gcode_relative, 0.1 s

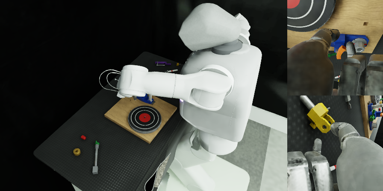R 265 -450 57, -25 81 -53, -40 41 82, 32, tips -44 -76 197, -40 -114 196, -21 -77 97, -3 -80 91, 17 -87 79. L 444 48 118, 0 0 -100, 65 -76 0, 24, tips -43 84 194, -41 113 193, -20 80 101, 0 82 92, 19 85 84. Camera -75 837 1086, 35 -61 -71, -86 -51 1

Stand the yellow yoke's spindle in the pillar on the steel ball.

T1 G91 G1 X-0.9 Y4.1 Z-2.5 A0.0 B0.0 C0.0 S34.3
T2 G91 G1 X0.0 Y0.0 Z0.0 A0.0 B0.0 C0.0 S26.3
